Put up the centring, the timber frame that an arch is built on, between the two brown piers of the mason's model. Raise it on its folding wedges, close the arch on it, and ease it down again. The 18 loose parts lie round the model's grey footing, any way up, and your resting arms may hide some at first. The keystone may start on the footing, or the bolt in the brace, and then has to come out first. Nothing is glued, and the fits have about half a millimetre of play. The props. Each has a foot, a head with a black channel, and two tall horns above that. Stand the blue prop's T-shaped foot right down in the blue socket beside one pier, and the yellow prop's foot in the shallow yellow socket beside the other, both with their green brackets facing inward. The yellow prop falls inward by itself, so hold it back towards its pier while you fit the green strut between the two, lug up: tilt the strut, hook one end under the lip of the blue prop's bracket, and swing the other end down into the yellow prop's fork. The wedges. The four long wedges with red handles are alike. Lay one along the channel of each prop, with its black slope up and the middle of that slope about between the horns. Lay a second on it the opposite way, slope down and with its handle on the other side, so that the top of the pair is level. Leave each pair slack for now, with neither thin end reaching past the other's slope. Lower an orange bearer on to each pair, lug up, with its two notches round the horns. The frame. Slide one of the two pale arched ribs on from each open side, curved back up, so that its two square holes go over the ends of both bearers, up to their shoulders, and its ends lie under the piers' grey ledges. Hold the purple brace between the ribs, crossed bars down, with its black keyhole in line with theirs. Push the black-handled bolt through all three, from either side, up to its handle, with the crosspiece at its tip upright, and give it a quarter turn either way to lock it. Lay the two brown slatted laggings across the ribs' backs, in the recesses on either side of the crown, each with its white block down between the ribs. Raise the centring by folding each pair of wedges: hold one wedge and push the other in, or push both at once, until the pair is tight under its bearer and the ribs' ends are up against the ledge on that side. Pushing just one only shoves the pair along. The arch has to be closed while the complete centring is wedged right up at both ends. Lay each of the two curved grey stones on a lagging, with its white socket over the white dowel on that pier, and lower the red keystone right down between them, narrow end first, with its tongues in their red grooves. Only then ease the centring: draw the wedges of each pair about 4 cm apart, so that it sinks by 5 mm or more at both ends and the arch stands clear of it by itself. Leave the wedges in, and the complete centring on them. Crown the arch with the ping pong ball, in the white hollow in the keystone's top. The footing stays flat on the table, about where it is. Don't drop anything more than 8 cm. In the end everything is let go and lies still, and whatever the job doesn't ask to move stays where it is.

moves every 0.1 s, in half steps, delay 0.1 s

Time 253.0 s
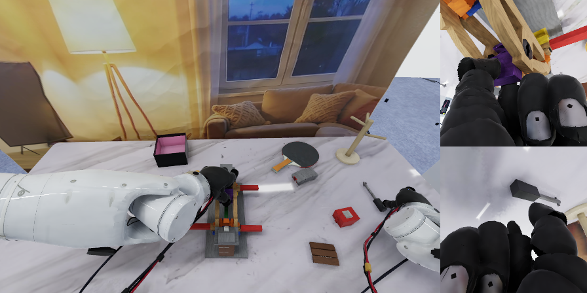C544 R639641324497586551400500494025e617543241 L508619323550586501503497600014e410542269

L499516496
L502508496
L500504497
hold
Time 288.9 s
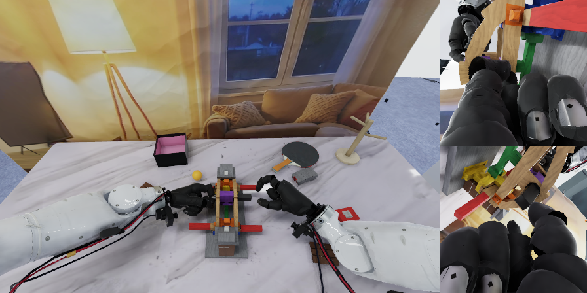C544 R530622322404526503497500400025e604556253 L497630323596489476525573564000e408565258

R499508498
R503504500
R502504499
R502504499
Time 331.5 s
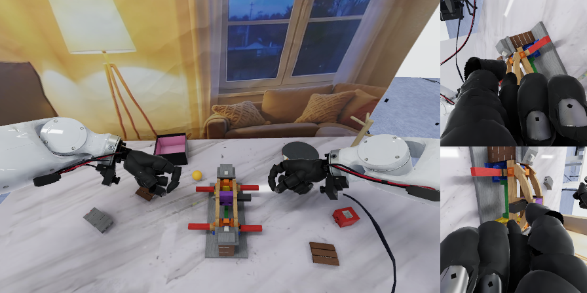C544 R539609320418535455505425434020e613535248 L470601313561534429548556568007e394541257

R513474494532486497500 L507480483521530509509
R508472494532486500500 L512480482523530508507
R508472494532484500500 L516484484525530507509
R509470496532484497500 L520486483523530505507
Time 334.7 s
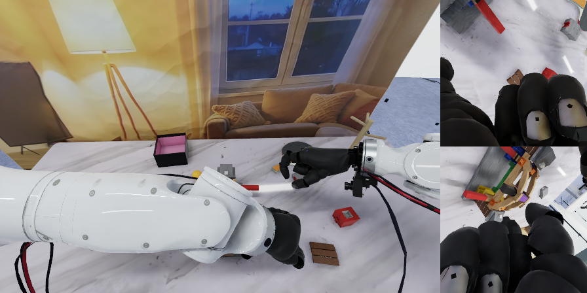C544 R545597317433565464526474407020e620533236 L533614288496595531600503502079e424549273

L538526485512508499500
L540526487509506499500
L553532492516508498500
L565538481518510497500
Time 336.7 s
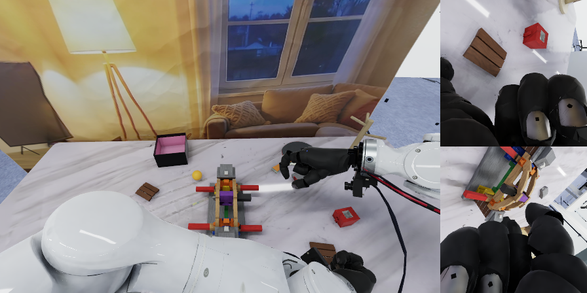C544 R545597317433565464526474407020e620533236 L572637282510576564599500485079e464563268

L509512506
L508514504
L508512504
L506508501
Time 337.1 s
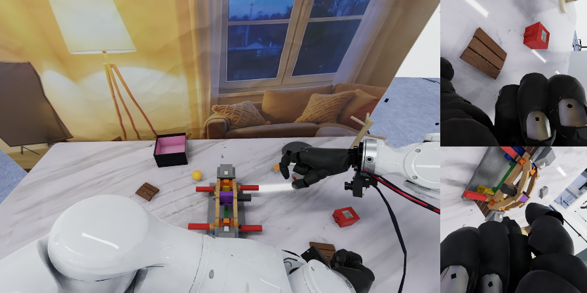C544 R545597317433565464526474407020e620533236 L573639283510576564599499485079e465564267

L503502498
L502500496
L502500496
L502500496
L502500496
L502500496
hold
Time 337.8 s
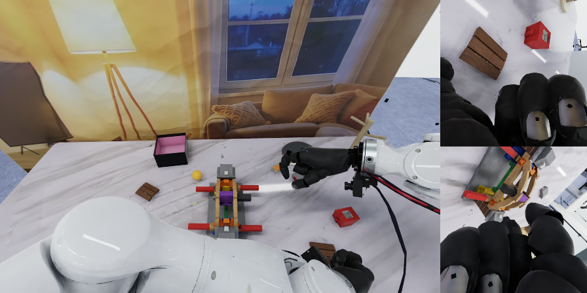C544 R545597317433565464526474407020e620533236 L574639283510576564599499485079e466565267

hold
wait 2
L503512515503498500500
L506524525
L502520520
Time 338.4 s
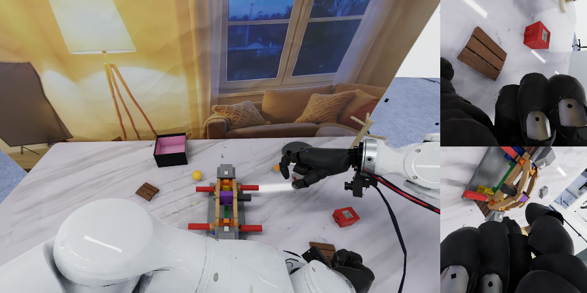C544 R545597317433565464526474407020e620533236 L575641284511575565599499485079e467565266

L499518520
L501518519501498502500
L499514516
L503512510e500516490
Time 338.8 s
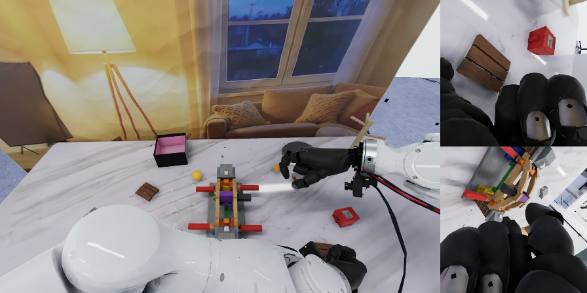C544 R545597317433565464526474407020e620533236 L575644288509575566599500486079e468567265

L501512512e497518490
L498512511
L498512514
L498512514
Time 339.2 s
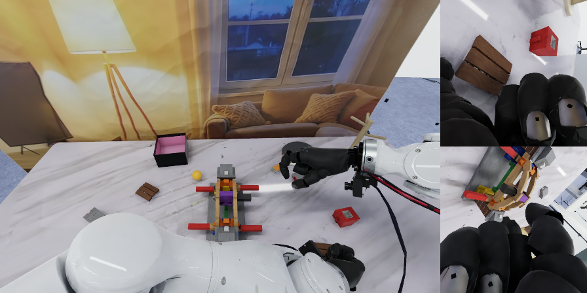C544 R545597317433565464526474407020e620533236 L575646289509575566599500486079e469569263

L499510508500500500489
L498510504500500500489
L500506503500500500487
L500506500500500500492
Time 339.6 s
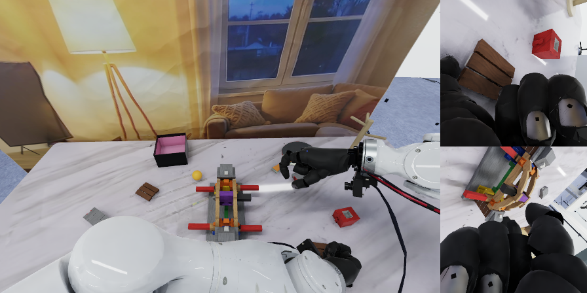C544 R545597317433565464526474407020e620533236 L575648291509575566599500486068e469569262

L500502503500500500460e495512493
L498502501500500500460e494512495
L495504503499498498460
L495502503
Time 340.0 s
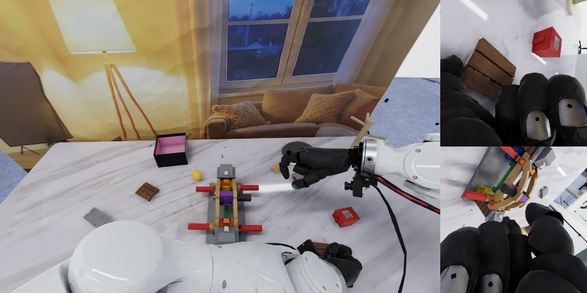C544 R545597317433565464526474407020e620533236 L576648290510575566599499485065e469571262

L495502503
L497502502
L498502504
L498502504
L497502502
L497502502
L497502502
L497502502
L497502502
L497502502
L497502502
L497502502
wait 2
L490476503
L481450501500500503490
L456432500497500502490
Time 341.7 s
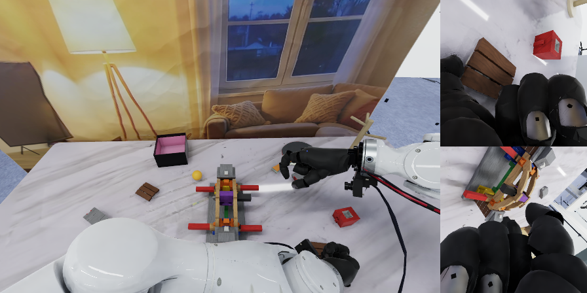C544 R545597317433565464526474407020e620533236 L572645291508575566599501486065e464569264

L432430497495502503490
L426442503
L438450502498502501490
L441456500495502503490
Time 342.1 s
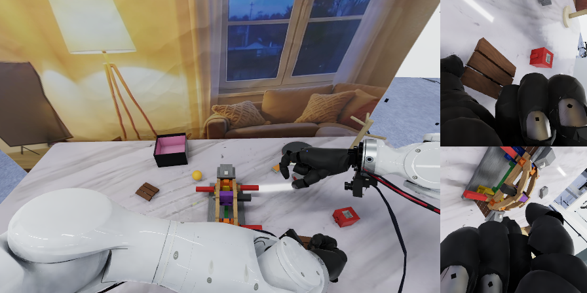C544 R545597317433565464526474407020e620533236 L558634290506577563599504485065e450563271

L467468502
L467468506498500501490
L451466503497502502490e453460514
L439460511497500502490e443452513
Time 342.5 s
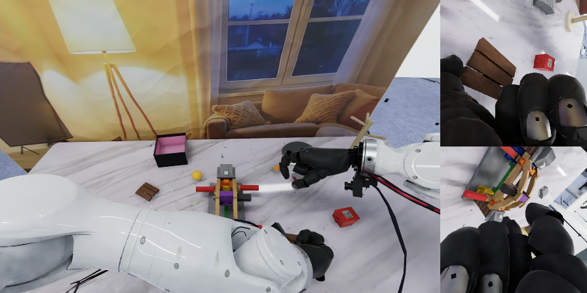C544 R545597317433565464526474407020e620533236 L550630291504579561599506485065e442559273

L464472508
L464474508498502501490
L451468508495502503490
L439462518495498503490
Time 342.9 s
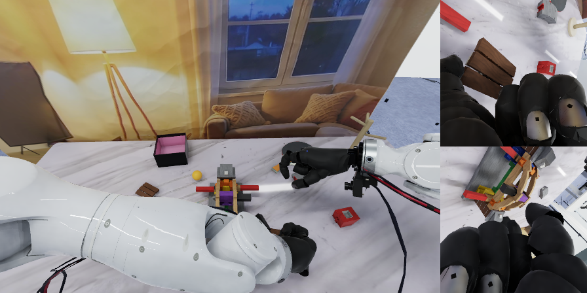C544 R545597317433565464526474407020e620533236 L539625292502581558598508484065e433552274

L466472512
L464474515497500500490
L453472516494500502490
L439466528495498503490
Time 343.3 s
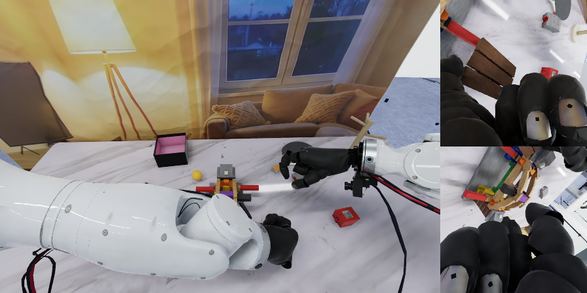C544 R545597317433565464526474407020e620533236 L529620295500583555598510485065e423547273

L466474517
L467476523496498501490
L454474525491498501490
L443468540493496500490
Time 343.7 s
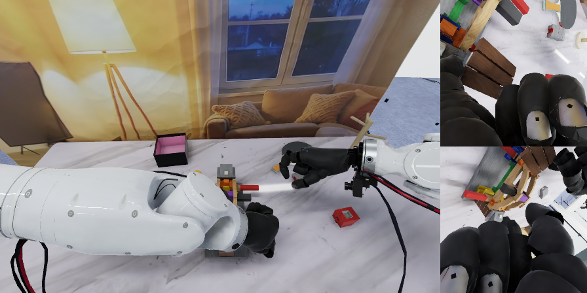C544 R545597317433565464526474407020e620533236 L520615299498586551598511485065e415541271

L465476527
L468476530494498499490
L460474533490498500490
L447466550493494500490
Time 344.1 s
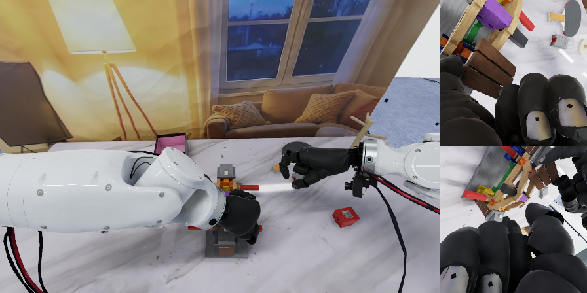C544 R545597317433565464526474407020e620533236 L510611304497589545598511485065e409537269

L469476532494496499490
L478482542493494497490
L477482553488494494490
L469478571488492494490
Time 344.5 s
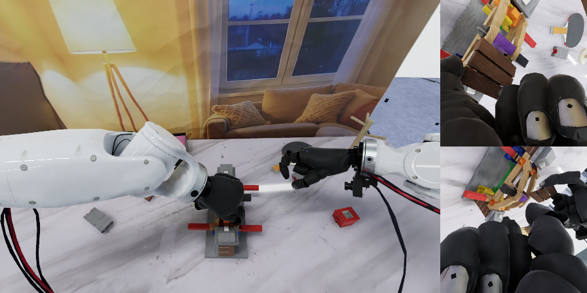C544 R545597317433565464526474407020e620533236 L502607314497593537599508488065e407534268

L489494574488492494490e526490516
L512508572491492491490
L520514559493494493490
L511510536495496496490
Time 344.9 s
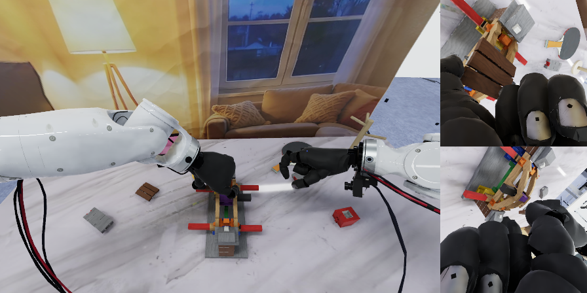C544 R545597317433565464526474407020e620533236 L501607326500595531600503493065e410533270

L516512526496498498490
L522514524498500497490
L521514522498500497490
L516512518
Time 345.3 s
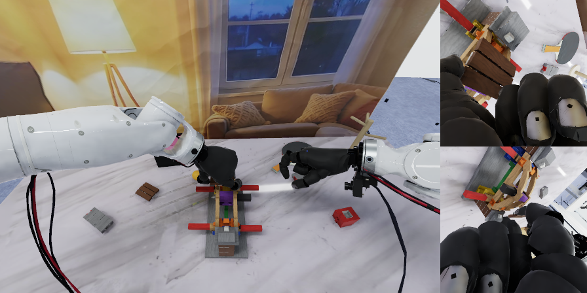C544 R545597317433565464526474407020e620533236 L504610332501596527600500495065e416535272

L515508514499500498490
L513508505
L511512502
L509514499500500497490
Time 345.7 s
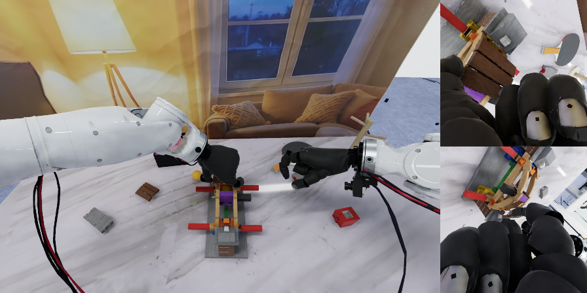C544 R545597317433565464526474407020e620533236 L505612334502596526600500496065e419537274

L509514499
L509512499
L507506500
L507500500
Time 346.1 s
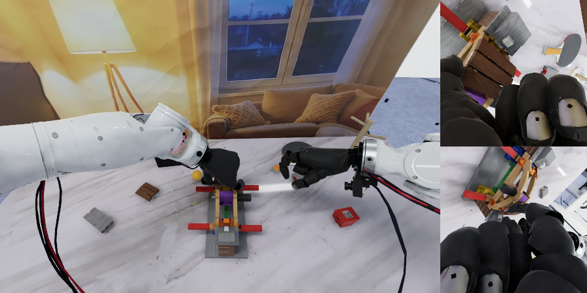C544 R545597317433565464526474407020e620533236 L506615334502597526600499496065e420539274

L507498500
L507498500
L507498500
L507498500
L507498500
L507498500
L504498499
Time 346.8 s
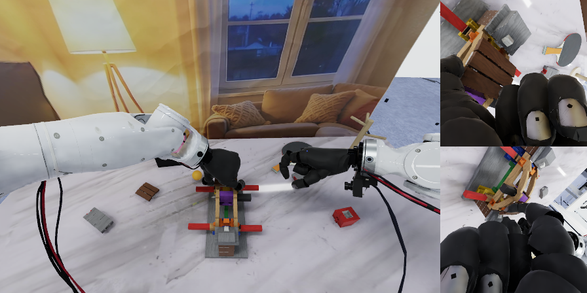C544 R545597317433565464526474407020e620533236 L506615334502596526600499496065e420539274

hold
hold
L502500499503500500490
L503500498507500503490
L501502494
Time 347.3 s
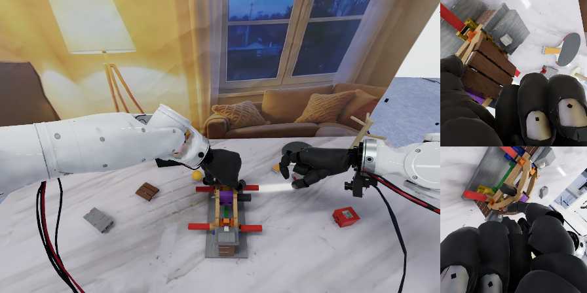C544 R545597317433565464526474407020e620533236 L507615334502596528600499496065e420539274

L499504496
L498508497
L498510497
L498512494
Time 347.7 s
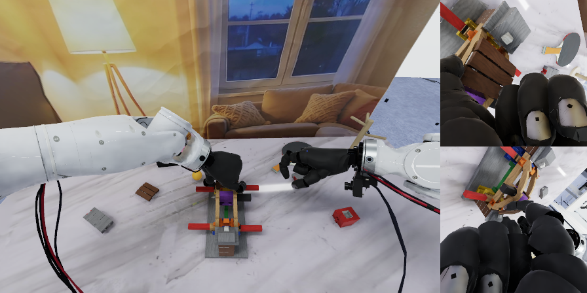C544 R545597317433565464526474407020e620533236 L507616333502596529600500496065e420539274

L498514494
L498512494
L497512492
L497510492
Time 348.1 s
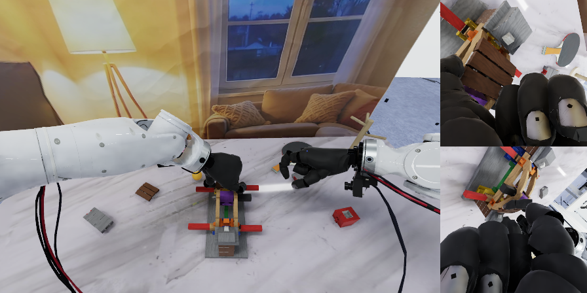C544 R545597317433565464526474407020e620533236 L507617333502595530600499496065e420540274

L500500500500500500490
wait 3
L497498500497500502490
L494492499495500503490
L497492500
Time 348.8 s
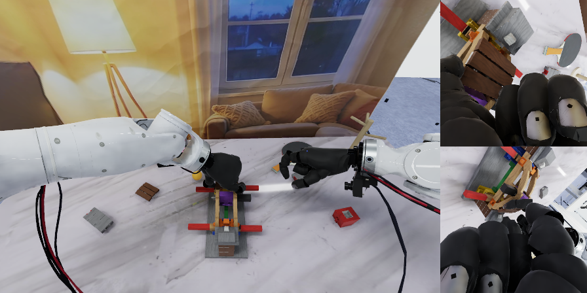C544 R545597317433565464526474407020e620533236 L506617333501596528600500496065e420539274

L501494502
hold
hold
L501496502499500498490
L501494502496500498490
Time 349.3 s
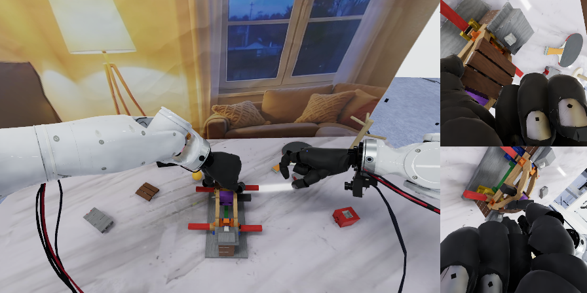C544 R545597317433565464526474407020e620533236 L506616333501596528600500496065e420539274

L501498502
L501502502
L500504497
L500506497
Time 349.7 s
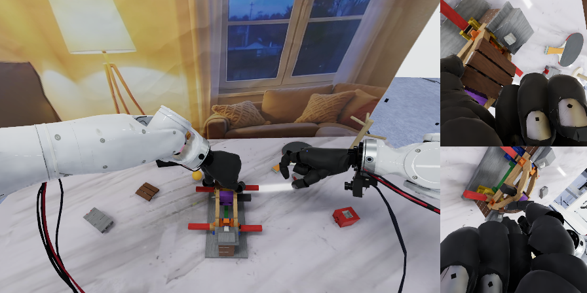C544 R545597317433565464526474407020e620533236 L506616333501596527600500496065e420539274

L501510494
L498512494
L499508496
L499504498
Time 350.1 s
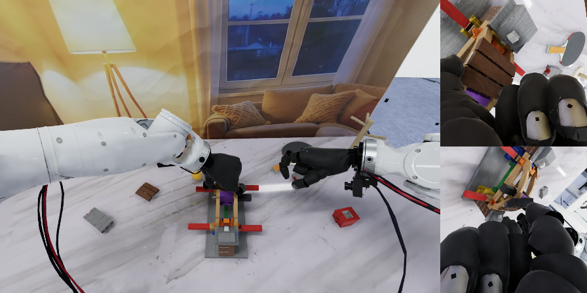C544 R545597317433565464526474407020e620533236 L507618332502596526600499496065e420540274

hold
hold
L499502498500500500514
hold
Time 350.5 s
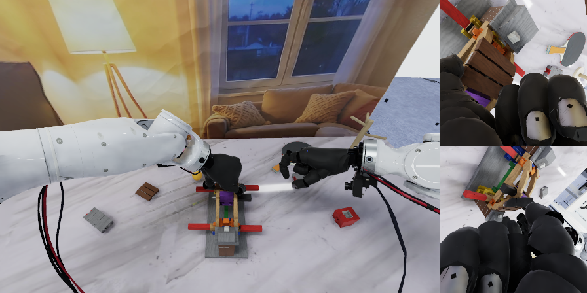C544 R545597317433565464526474407020e620533236 L507618332502596527600500496065e420540274

hold
L498500501500500500493
L498500501500500500491
hold
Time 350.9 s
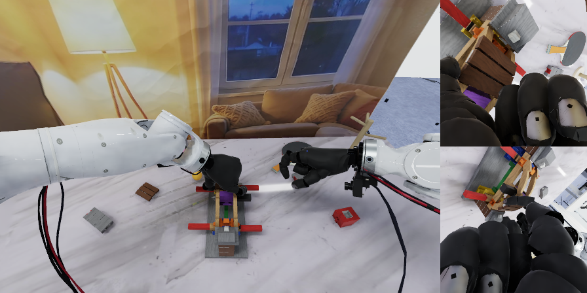C544 R545597317433565464526474407020e620533236 L507618332502596526600499496067e420540274

hold
hold
hold
L498500501500500500511
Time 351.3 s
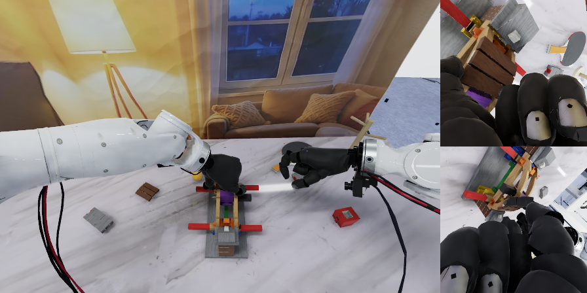C544 R545597317433565464526474407020e620533236 L507618332502596526600499496067e420540274

L498500501500500500511
hold
hold
hold
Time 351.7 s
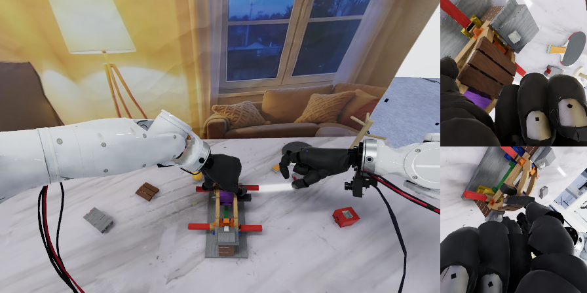C544 R545597317433565464526474407020e620533236 L506618332502596526600499496074e420540274

hold
L498492497
L495484493
L496476491
L495470489
L494464485
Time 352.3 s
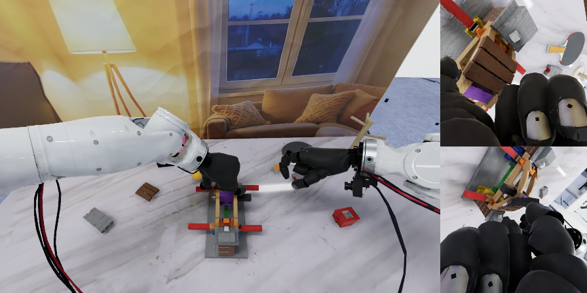C544 R545597317433565464526474407020e620533236 L505614331501596526600500496074e417538273

L492458481
L498472487
L502488496
L502498496
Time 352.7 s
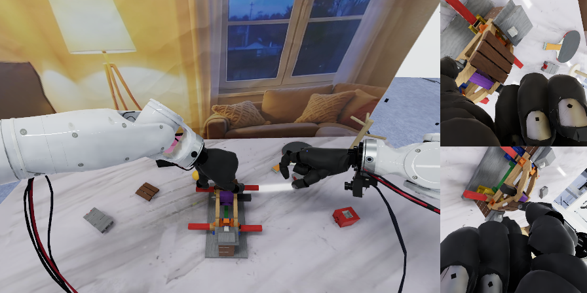C544 R545597317433565464526474407020e620533236 L504609329501596527600500496074e414535271

hold
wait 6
L486502505500484500500
L471504508500468500500
L465506505500464500500
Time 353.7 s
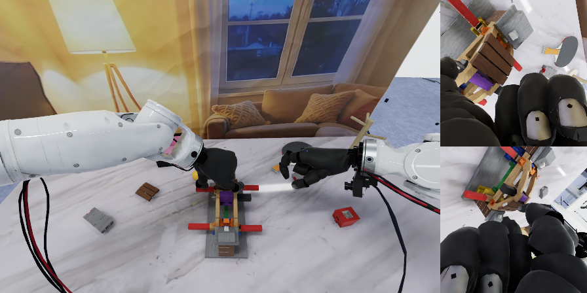C544 R545597317433565464526474407021e620533236 L501609330498596527600500508074e411536270

L468508503500464500500
L468508503499464498500
L467510502499466498500
L466510504500466500500
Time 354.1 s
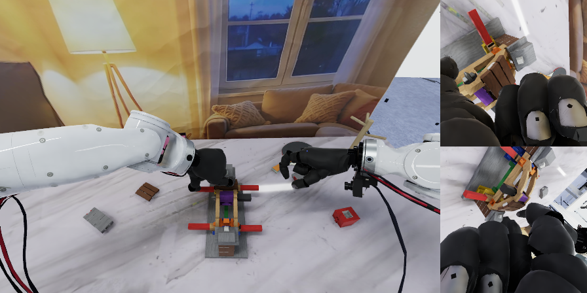C544 R545597317433565464526474407021e620533236 L494610331492596525595500532074e406538267

L466510504500464500500
L468510503500464500500
L468512503499464498500
L469512505499464498500
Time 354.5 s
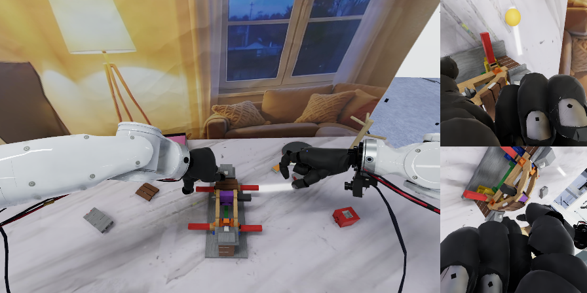C544 R545597317433565464526474407021e620533236 L486612333485596522581499559074e402541264

L467514506500464500500
L467514506500464500500
L468514503499464498500
L466514504499464498500
